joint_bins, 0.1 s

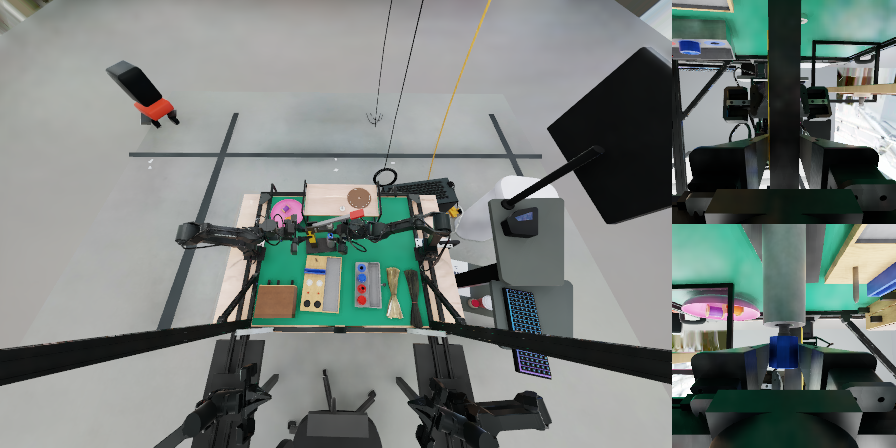R joints -6 106 58 21 -3 0, 49 49 135, 6 89 -45, -100 7 0, 26. L joints 9 51 14 27 3 1, 39 144 190, 9 -98 -19, 100 9 0, 25. Camera -281 18 1024, 41 0 -91, 1 -100 0

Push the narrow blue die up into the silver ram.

128 129 128 129 128 128 45 128 128 128 128 128 128 38
